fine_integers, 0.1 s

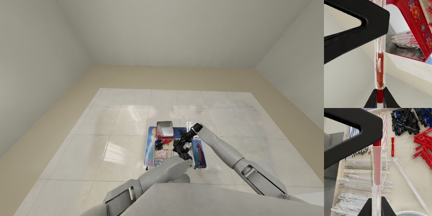R 418 -119 171, -33 64 -70, 92 6 -37, 9. L 419 -59 208, 79 23 -57, -60 52 -61, 6. Base. Camera 158 59 1029, 60 0 -80, 0 -100 0
41814,-11873,17118,-17303,-16039,-2678,918,41945,-5930,20757,-11670,18602,-3102,632,0,0,0

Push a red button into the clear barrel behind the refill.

41710,-11597,17296,-17225,-15955,-2696,0,41865,-6101,20792,-11609,18604,-3158,2232,-11,4,-1
